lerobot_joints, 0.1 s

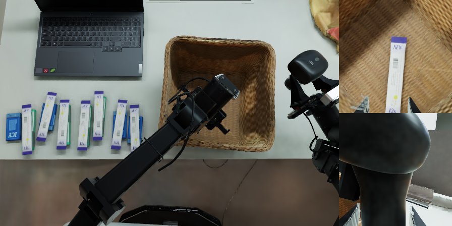R joints -16 111 54 75 -48 13, 496 -295 224, 81 57 17, 58 -82 0, 47. L joints -45 139 138 -63 -5 3, 427 -74 118, 37 -26 -89, -68 -73 -7, 38. Camera 214 24 914, 23 1 -97, 6 -100 0
{"right_j1.pos": -15.8, "right_j2.pos": 111.0, "right_j3.pos": 54.2, "right_j4.pos": 74.8, "right_j5.pos": -48.4, "right_j6.pos": 12.7, "right_grip.pos": 53, "left_j1.pos": -45.1, "left_j2.pos": 138.8, "left_j3.pos": 138.0, "left_j4.pos": -62.9, "left_j5.pos": -5.3, "left_j6.pos": 2.7, "left_grip.pos": 43}

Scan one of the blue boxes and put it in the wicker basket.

{"right_j1.pos": -15.8, "right_j2.pos": 111.0, "right_j3.pos": 54.2, "right_j4.pos": 74.8, "right_j5.pos": -48.4, "right_j6.pos": 12.7, "right_grip.pos": 1, "left_j1.pos": -45.1, "left_j2.pos": 132.8, "left_j3.pos": 142.1, "left_j4.pos": -74.1, "left_j5.pos": -10.8, "left_j6.pos": -2.3, "left_grip.pos": 43}
